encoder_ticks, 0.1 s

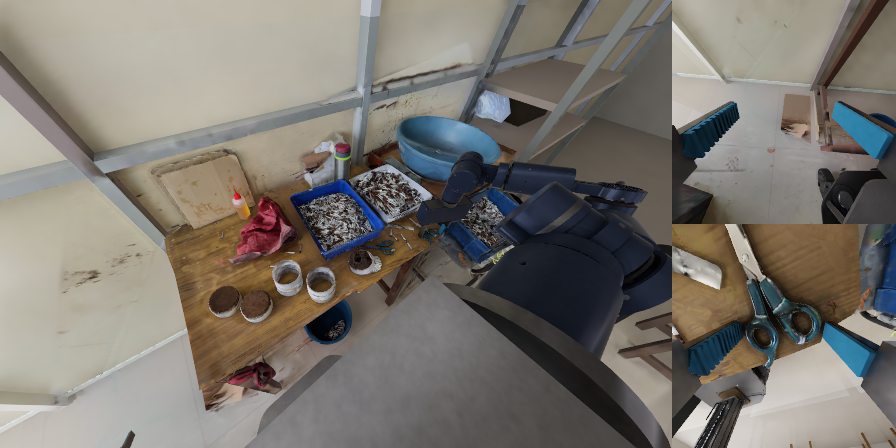R joints 101 -19 63 101 69 -79 -134, 314 -656 14, 1 0 -100, -45 -89 -1, 77. L joints -49 -92 104 -120 24 36 -19, 414 424 -108, 72 -1 -69, 0 -100 1, 92. Torso joints 557. Base. Head -38 50. Camera 139 -50 656, 51 -41 -76, -62 -78 1
3192,1835,2768,3202,2829,1151,529,77,1485,997,3234,685,2324,2455,1831,92,557,0,0,2048,1616,2615

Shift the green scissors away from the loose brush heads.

3192,1835,2768,3202,2829,1151,530,77,1485,997,3234,685,2324,2455,1831,92,557,0,0,2048,1616,2615
